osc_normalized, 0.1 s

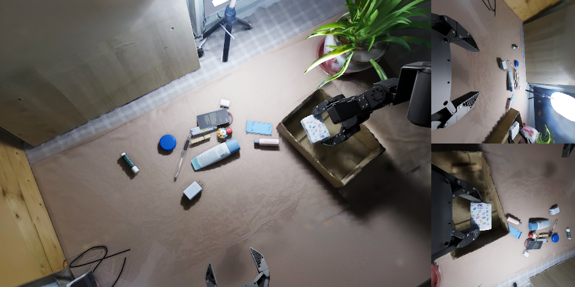R 442 -174 60, 5 42 -91, 99 -10 0, 76. L 260 223 91, 80 -11 -59, -13 -99 1, 108. Camera 365 207 994, 18 -10 -98, -46 -89 0

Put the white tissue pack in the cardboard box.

[-0.004, 0.007, -0.066, 0.000, 0.000, 0.000, -0.05, 0.000, 0.000, 0.000, 0.000, 0.000, 0.000, -1.00]
